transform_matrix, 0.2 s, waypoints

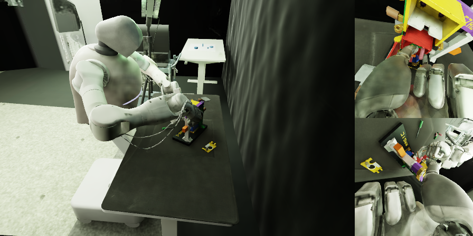R 464 -120 200, -22 54 -82, -95 6 29, 94, tips -67 -41 197, -70 -153 196, -28 -79 96, -7 -84 89, 10 -90 78. L 442 45 118, 86 -46 -23, -51 -77 -39, 22, tips -42 78 193, -41 108 192, -25 77 97, -6 79 93, 13 85 83. Camera 473 -1095 816, -6 84 -53, 100 7 0
right matrix: -0.209 -0.954 -0.217 0.464 -0.842 0.062 0.536 -0.120 -0.498 0.295 -0.816 0.200; gripper: 0.094; thumb: -0.067 -0.041 0.197; index: -0.070 -0.153 0.196; middle: -0.028 -0.079 0.096; ring: -0.007 -0.084 0.089; little: 0.010 -0.090 0.078
left matrix: -0.003 -0.508 0.861 0.442 -0.451 -0.768 -0.455 0.045 0.892 -0.390 -0.227 0.118; gripper: 0.022; thumb: -0.042 0.078 0.193; index: -0.041 0.108 0.192; middle: -0.025 0.077 0.097; ring: -0.006 0.079 0.093; little: 0.013 0.085 0.083

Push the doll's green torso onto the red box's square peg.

right matrix: -0.208 -0.954 -0.217 0.464 -0.842 0.062 0.536 -0.120 -0.498 0.294 -0.816 0.200; gripper: 0.095; index: -0.070 -0.152 0.196
left matrix: -0.002 -0.508 0.861 0.443 -0.452 -0.768 -0.454 0.045 0.892 -0.390 -0.228 0.118; gripper: 0.027; middle: -0.026 0.077 0.097
